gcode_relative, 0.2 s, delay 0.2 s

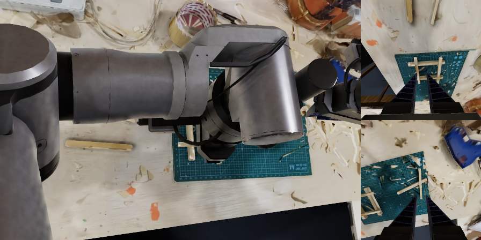R 311 -294 66, 13 -2 -99, -16 -99 0, 24. L 269 -52 62, 0 -8 -100, 100 -1 0, 26. Camera 142 212 703, 21 -32 -92, -3 -94 33

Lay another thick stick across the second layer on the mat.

T1 G91 G1 X0.0 Y0.0 Z0.0 A0.0 B0.0 C0.0 S25.6
T2 G91 G1 X4.7 Y20.2 Z1.4 A0.5 B0.0 C-1.2 S25.7
